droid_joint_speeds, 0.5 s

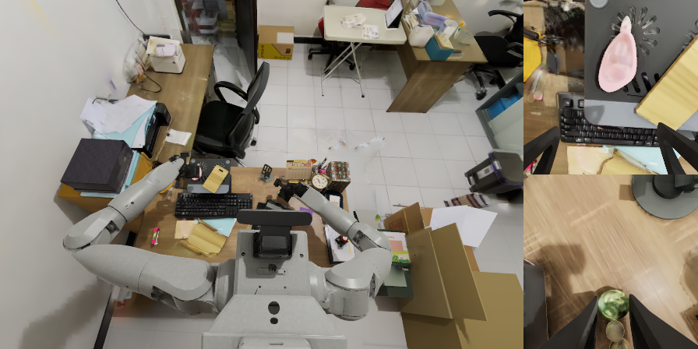R joints -29 -41 61 90 -27 -40 21, 540 -77 27, 26 46 -85, 87 -49 0, 28. L joints 62 75 -81 -102 130 46 -49, 543 430 224, 21 2 -98, 11 -99 1, 89. Camera -10 29 1361, 45 1 -89, 3 -100 1

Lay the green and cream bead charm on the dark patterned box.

[-0.02, -0.02, -0.02, 0.06, -0.02, -0.06, 0.00, 1.00, 0.00, 0.00, 0.00, 0.00, 0.00, 0.00, 0.00, 0.00]
